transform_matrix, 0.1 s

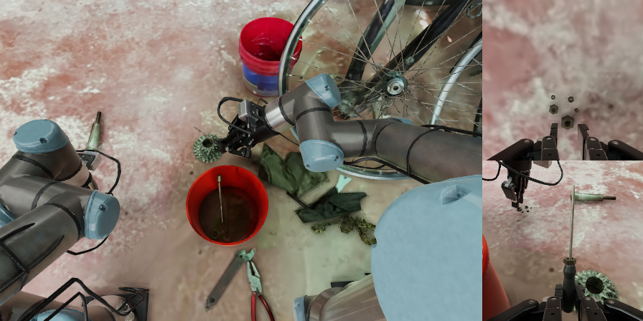R 429 20 110, 0 70 -71, 100 0 -1, 18. L 273 365 32, -24 5 -97, -21 -98 0, 27. Camera 78 5 765, 42 -4 -91, -5 -100 2
right matrix: 0.003 1.000 -0.004 0.429 0.710 0.001 0.705 0.020 0.705 -0.006 -0.710 0.110; gripper: 0.018
left matrix: 0.947 -0.214 -0.238 0.273 -0.208 -0.977 0.050 0.365 -0.243 0.002 -0.970 0.032; gripper: 0.027

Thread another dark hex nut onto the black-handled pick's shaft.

right matrix: 0.005 1.000 -0.006 0.429 0.710 0.000 0.704 0.020 0.704 -0.008 -0.710 0.110; gripper: 0.000
left matrix: 0.946 -0.221 -0.238 0.271 -0.214 -0.975 0.052 0.365 -0.243 0.001 -0.970 0.027
